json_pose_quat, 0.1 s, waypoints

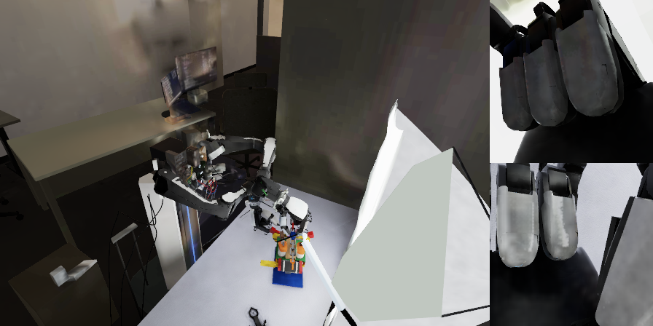R 365 143 83, 90 -39 -19, 24 10 96, 30, tips 33 102 75, 35 47 79, 22 77 10, 38 76 -3, 52 74 -17. L 502 23 217, 27 -59 -76, 91 41 1, 21, tips 33 -91 73, 34 -44 75, 21 -71 12, 35 -70 -1, 51 -70 -13. Camera 782 -809 1092, -45 72 -53, 85 53 0
{"right": {"position": [0.365, 0.143, 0.083], "rotation": [0.564, 0.599, 0.483, 0.299], "gripper": 0.030, "thumb": [0.033, 0.102, 0.075], "index": [0.035, 0.047, 0.079], "middle": [0.022, 0.077, 0.010], "ring": [0.038, 0.076, -0.003], "little": [0.052, 0.074, -0.017]}, "left": {"position": [0.502, 0.023, 0.217], "rotation": [0.294, 0.512, 0.786, -0.183], "gripper": 0.021, "thumb": [0.033, -0.091, 0.073], "index": [0.034, -0.044, 0.075], "middle": [0.021, -0.071, 0.012], "ring": [0.035, -0.070, -0.001], "little": [0.051, -0.070, -0.013]}}

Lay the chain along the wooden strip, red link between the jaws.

{"right": {"position": [0.365, 0.144, 0.084], "rotation": [0.565, 0.600, 0.482, 0.297], "gripper": 0.035}, "left": {"position": [0.500, 0.020, 0.197], "rotation": [0.285, 0.512, 0.787, -0.191], "gripper": 0.000, "ring": [0.036, -0.070, -0.001]}}
